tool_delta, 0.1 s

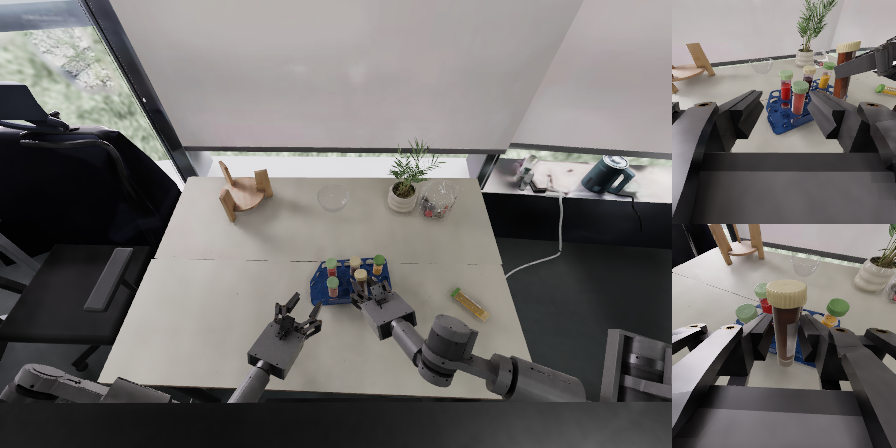R 56 794 393, -30 57 76, 93 0 37, 27. L -92 794 343, 36 36 86, 92 0 -38, 52. Base. Camera 945, -2 80 60, 100 2 0

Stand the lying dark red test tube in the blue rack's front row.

R500501506500500500486 L500500500500500500501 B500500500
